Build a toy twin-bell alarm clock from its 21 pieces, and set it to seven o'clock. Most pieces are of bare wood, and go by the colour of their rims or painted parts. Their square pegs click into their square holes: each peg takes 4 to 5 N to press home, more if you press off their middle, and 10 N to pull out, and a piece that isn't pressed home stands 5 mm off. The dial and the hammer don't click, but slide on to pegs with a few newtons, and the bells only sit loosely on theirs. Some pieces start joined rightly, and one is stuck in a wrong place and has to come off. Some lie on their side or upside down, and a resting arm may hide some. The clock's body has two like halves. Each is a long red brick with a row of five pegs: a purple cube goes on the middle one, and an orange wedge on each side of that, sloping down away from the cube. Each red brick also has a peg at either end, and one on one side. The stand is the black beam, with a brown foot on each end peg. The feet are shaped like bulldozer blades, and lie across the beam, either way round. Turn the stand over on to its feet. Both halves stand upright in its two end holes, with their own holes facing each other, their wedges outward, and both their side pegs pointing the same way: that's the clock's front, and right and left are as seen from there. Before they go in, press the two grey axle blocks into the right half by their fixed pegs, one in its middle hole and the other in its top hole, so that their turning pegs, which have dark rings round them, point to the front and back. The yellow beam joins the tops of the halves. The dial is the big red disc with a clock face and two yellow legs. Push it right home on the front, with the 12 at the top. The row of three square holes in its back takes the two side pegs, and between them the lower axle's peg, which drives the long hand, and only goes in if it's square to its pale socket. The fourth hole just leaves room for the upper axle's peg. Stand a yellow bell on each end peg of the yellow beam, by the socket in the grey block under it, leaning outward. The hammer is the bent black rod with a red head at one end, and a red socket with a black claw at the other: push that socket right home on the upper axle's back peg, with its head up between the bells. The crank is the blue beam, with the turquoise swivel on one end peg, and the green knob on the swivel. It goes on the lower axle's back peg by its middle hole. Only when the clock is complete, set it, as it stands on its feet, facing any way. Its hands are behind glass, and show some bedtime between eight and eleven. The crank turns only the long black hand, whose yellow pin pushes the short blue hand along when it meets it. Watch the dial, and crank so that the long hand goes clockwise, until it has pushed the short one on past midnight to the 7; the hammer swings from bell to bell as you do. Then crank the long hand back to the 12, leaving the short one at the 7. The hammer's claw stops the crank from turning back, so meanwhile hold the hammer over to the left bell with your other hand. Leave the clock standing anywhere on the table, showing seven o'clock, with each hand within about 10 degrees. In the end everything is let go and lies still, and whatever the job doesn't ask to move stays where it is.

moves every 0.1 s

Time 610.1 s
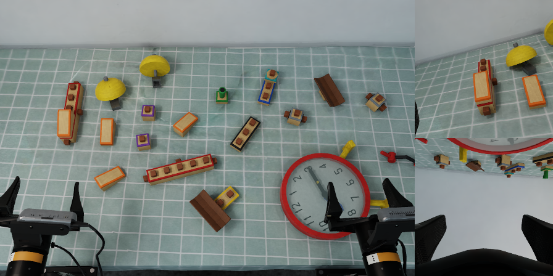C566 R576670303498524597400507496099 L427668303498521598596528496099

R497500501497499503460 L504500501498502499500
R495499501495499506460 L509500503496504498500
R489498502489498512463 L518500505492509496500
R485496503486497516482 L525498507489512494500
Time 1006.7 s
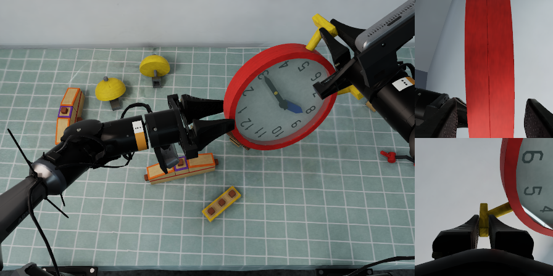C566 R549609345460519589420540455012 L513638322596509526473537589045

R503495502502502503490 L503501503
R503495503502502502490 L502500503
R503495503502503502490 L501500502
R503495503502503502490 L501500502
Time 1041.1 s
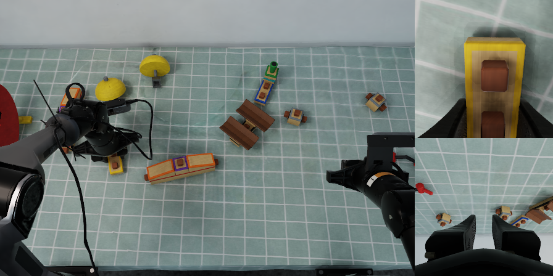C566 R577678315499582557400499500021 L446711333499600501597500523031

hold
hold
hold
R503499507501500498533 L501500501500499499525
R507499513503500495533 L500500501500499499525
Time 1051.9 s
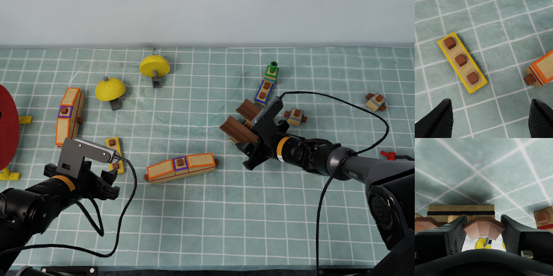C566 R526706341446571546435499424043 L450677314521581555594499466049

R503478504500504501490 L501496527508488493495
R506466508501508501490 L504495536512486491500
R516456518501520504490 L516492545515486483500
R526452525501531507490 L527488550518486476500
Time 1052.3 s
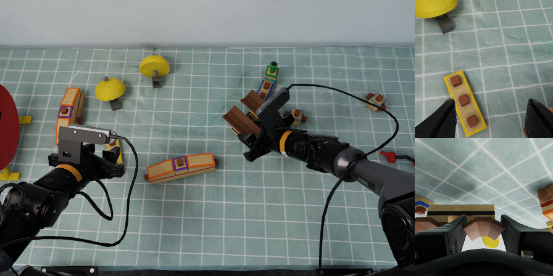C566 R528696344450569552426497433043 L452674325521569570598489481047

R533458525498538511490 L542486543516492468500
R537464522496540513490 L548485533514496466500
R527477514497528510490 L539490519508501475500
R527482508495527511490 L546492508503507473500
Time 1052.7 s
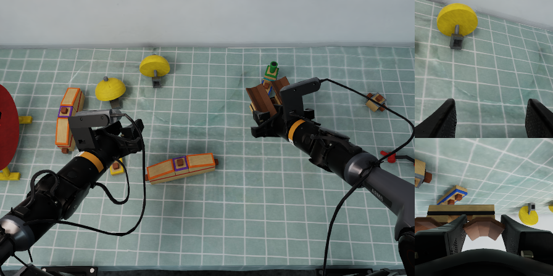C566 R537686350464566566408485464043 L465670336536548580590460483047

R530483506493530513490 L556495500500512469500
R534485502491535516490 L565496490495515464500
R535487499489537518490 L566495482492518464500
R532491493487536520490 L563496473487520466500
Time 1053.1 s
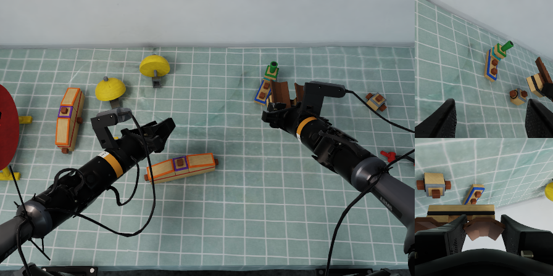C566 R545682351477568570406467501043 L484667334563532571565428475047

R529494489486535520490 L561498467484521467500
R523497484484533522490 L552500466483520472500
R519499481483531522490 L544501467483519477500
R512500477482529523490 L536502473485516483500
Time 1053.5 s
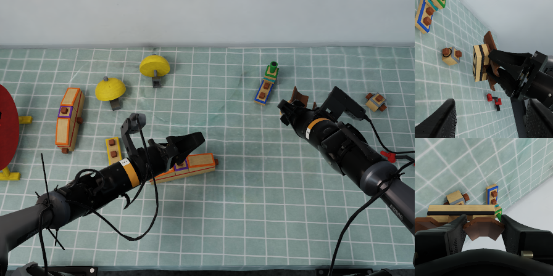C566 R552682346485576564424450542043 L500667324584519551533408480047

R506501474482528524490 L531503477487513487500
R498501471481526526490 L525503486492509492500
R493501470480525527490 L521502494496506495500
R485499469479523529490 L514501499498504498500
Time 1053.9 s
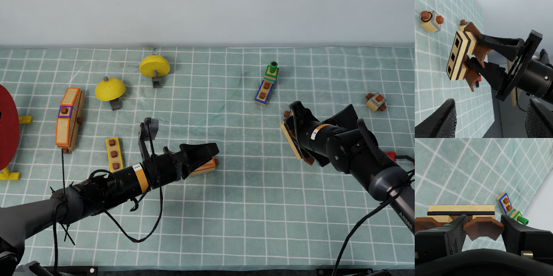C566 R551683337479583552456445571043 L507668319590516541524404487047

R480497468479522530490 L508500501
R473493469479520531490 L505499501
R469490469479518532490 L504500500
R465487469478516533490 L504501500
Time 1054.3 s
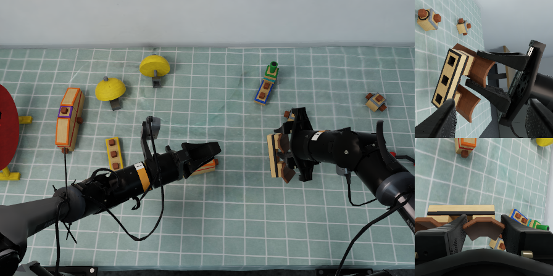C566 R542681329460582541492453588043 L507668319590516541523403487047

R463484470478514534490 L504501500
R462480472479513535490 L504501500
R462476475480513536490 L504501500
R466475481483511533490 L504501500
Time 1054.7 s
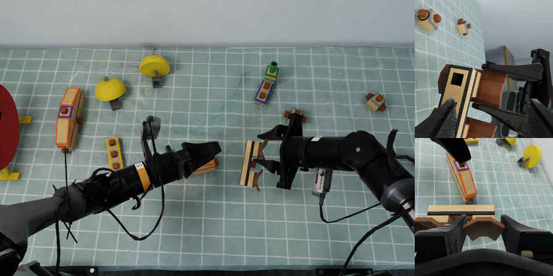C566 R529675322437570534522475594043 L508668320590516541523403487047

R471475486486509530490 L504501499
R479478490490507524490 L503501499
R484481493492506520490
R489486494494504515490
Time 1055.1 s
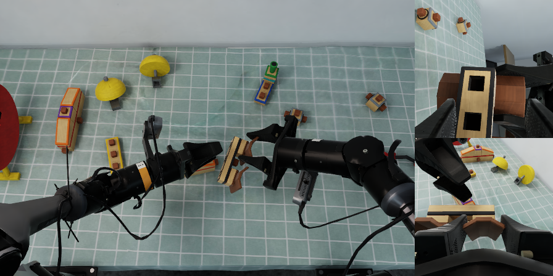C566 R523669321424556535536491593043 L508668320590516541523403487047

R493490494495502511490
R496493494497501507490
R497496493498499504490
R498498493498499503490
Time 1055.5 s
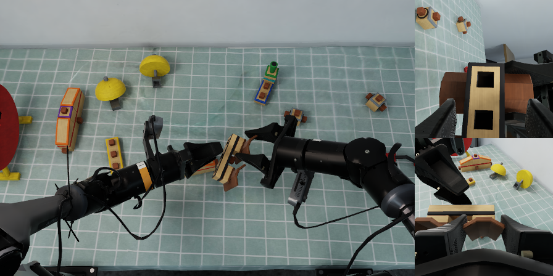C566 R522667322422552536539495592043 L508668320590516540523403487047

R498498493499499503490
R498498493498499502490
R498497493499498502490
R499497494
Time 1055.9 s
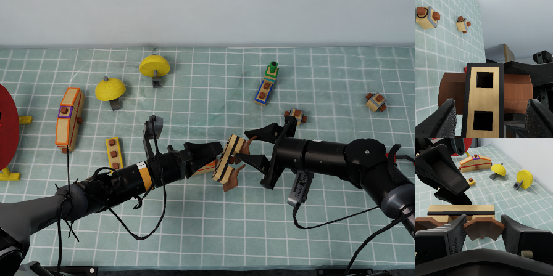C566 R522667321422551536539496592043 L508668319590516540523403487047

R499497493
R498497493
R498497493498498502490
R498497493498498502490
R498497493
R498497493
R498497494
R498497493
R498497493
R499497494
R498497493
R498497493
R499498494
R498497494
R498497494
R498497494
R498497494
R498497494
R499498495
R500498496
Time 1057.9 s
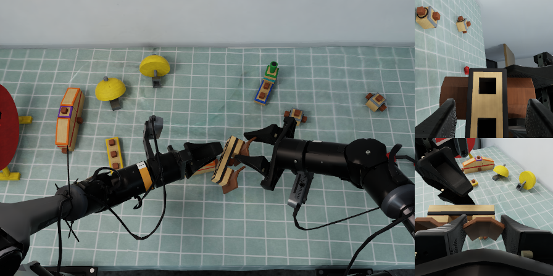C566 R521667320421551534538497592043 L508668319590516540523403487047

R500499498
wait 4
L502500501
L505501503
L507502503
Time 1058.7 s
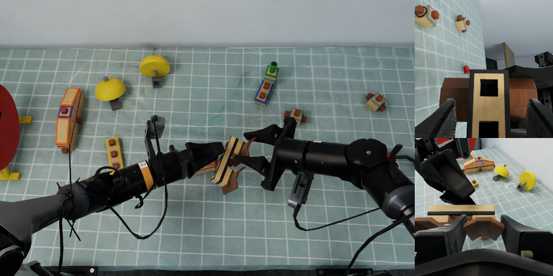C566 R521666320421550534538497593043 L510668319591516539522403487047

L507502504500499499500
L507502506
L505500506
L505499506
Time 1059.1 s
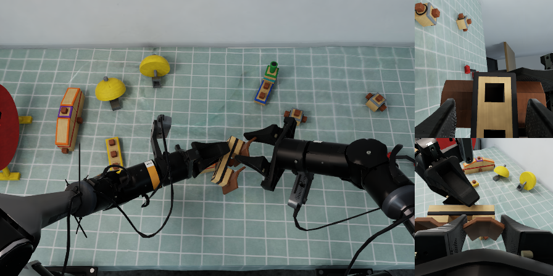C566 R521666320421550534538497593043 L512669320591516539522403488047

L505499505
L506499506
L507499506
L505499506
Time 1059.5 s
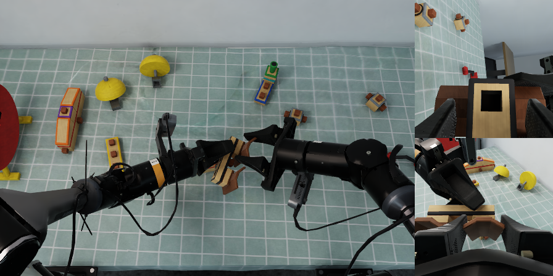C566 R521666320421550534538497593043 L515669321591515539522403487047

L505500506
L505501506
L506501506
L505501506
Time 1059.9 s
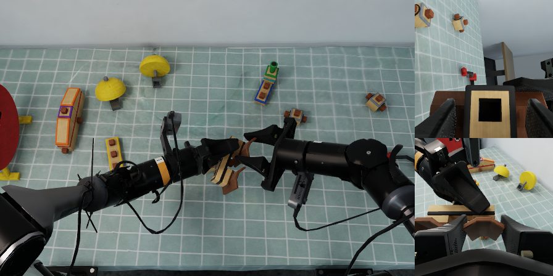C566 R521666320421550534538497593043 L517669322591515539521403487047

L504501506
L502501505
L500500504
L499500503
